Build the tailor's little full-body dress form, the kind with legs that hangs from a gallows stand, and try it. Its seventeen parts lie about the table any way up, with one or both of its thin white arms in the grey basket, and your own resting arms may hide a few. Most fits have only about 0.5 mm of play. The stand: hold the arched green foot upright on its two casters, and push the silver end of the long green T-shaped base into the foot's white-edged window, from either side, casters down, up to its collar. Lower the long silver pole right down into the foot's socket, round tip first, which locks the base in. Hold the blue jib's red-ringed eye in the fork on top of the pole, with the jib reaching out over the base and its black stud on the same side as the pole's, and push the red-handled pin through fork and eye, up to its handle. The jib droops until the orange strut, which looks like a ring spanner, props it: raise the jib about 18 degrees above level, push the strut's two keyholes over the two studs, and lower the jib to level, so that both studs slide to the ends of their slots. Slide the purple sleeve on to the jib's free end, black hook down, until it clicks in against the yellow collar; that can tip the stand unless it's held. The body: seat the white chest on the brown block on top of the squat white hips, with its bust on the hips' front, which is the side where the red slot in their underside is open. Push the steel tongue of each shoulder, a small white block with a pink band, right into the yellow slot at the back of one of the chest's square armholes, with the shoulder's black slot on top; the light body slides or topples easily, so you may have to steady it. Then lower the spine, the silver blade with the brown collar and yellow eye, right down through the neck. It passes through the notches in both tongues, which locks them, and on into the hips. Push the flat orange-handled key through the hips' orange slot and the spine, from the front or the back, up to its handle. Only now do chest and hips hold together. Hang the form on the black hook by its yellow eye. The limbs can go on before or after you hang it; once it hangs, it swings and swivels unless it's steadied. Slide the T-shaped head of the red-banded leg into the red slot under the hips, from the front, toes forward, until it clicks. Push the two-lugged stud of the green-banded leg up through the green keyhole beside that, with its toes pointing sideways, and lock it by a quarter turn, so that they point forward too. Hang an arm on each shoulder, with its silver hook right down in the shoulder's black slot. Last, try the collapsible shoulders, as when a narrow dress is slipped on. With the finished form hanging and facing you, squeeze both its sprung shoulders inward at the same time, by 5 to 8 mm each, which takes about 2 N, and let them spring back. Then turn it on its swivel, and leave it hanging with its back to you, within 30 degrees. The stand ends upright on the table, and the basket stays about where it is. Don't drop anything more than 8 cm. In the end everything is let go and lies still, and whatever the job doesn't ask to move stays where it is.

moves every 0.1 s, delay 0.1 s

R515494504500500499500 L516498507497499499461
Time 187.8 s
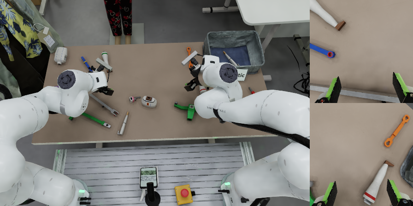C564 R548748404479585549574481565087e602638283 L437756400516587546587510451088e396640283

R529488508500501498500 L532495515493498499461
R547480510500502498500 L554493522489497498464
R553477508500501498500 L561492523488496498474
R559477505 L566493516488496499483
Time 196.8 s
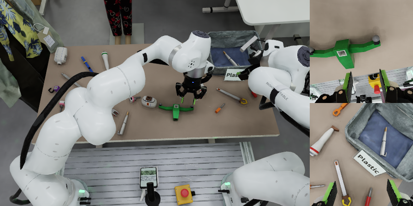C564 R604728406479585548574481564087e619644261 L536751376494592462599501485050e446679329

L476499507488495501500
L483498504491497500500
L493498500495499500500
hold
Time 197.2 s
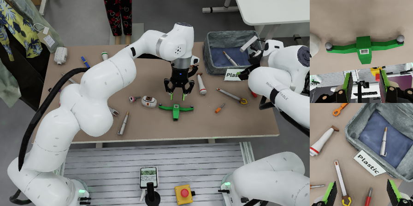C564 R604728406479585548574481564087e619644261 L528750378495586450600501491050e443681334

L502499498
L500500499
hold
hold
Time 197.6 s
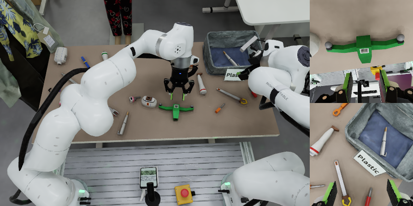C564 R604728406479585548574481564087e619644261 L528750378495586450600500491050e443681335

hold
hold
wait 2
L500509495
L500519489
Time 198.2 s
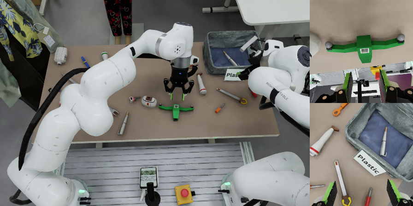C564 R604728406479585548574481564087e619644261 L528751377495586450600500491050e442680334

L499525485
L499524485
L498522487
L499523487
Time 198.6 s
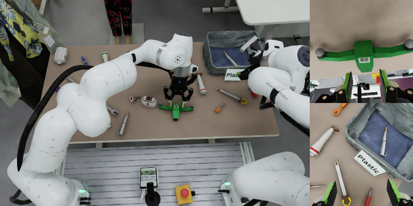C564 R604728406479585548574481564087e619644261 L528762371495586450600501490050e441677332

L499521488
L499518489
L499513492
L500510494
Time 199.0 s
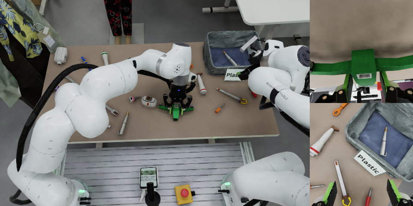C564 R604728406479585548574481564087e619644261 L527770367495586450600500490050e440675331

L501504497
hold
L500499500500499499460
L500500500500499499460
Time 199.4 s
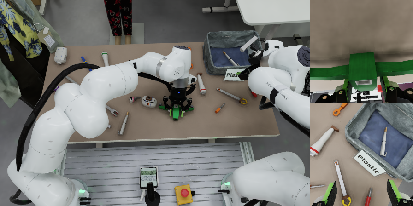C564 R604728406479585548574481564087e619644261 L528771366495586450600500491047e440675331

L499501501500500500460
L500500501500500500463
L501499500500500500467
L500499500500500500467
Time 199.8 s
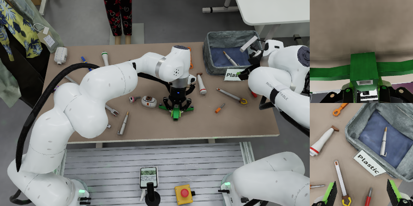C564 R604728406479585548574481564087e619644261 L527771366496586450600500491033e440674331

L500499500500500500467
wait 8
R484495500499503507461 L500488500
R467490499498507513461 L500476500
R448484495496509520464 L503458504498495493490
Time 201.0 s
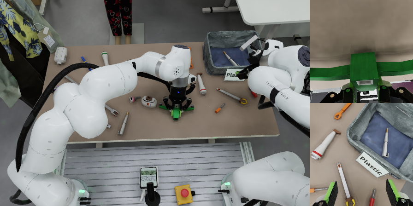C564 R598726405474583548579490561074e620645261 L528766366496586450600499491033e438672330

R442481493495511523474 L506451507495490486490
R438479489493510524485 L503449513494487481490
R438480487491510524495 L502451515495486480490
R439479483490509524500 L503450517496484480490
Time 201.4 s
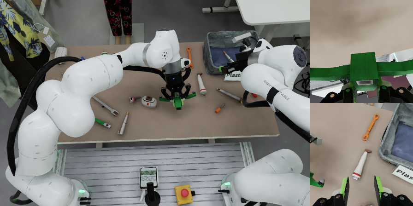C564 R575719401456577546586521547048e624646258 L530746371522581446597478507033e430664327

R440477481489509524500 L501450519497484480490
R443477477488508522500 L495452523498484481490
R445477476487506521500 L493454524499484482490
R453480478488505519500 L492462522500486485490
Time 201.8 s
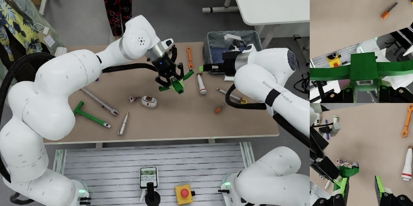C564 R547708390435566538576560526049e629649257 L528721383560566455580449532033e417653320

R460482480489504516500 L492468519500488488490
R473487485492503511500 L494479513500491491490
R479490488494501508500 L495485511501493493490
R491495495497501504500 L497494505501497497490
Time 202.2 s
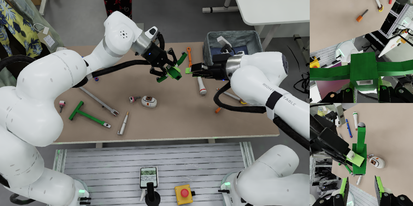C564 R535702382425558533564575514049e632650257 L525710389575557466566439542033e412648314

R497499498
L501502500
L501502500
hold
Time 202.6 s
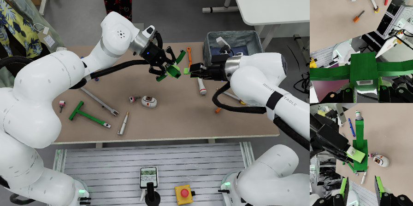C564 R534702382425557533564576513049e633650258 L525710389575557466566438542033e411648313

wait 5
R494504503
R487509506500501501500
R482512509
R483512509
R486509508
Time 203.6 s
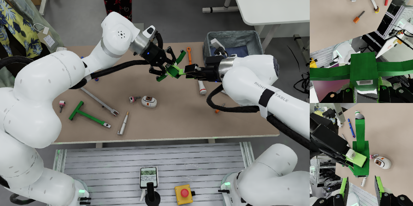C564 R528706384425557533564576512049e631647264 L525710389575557466566438542033e411648313

R487509508
R489508507
R492506506
R497502504
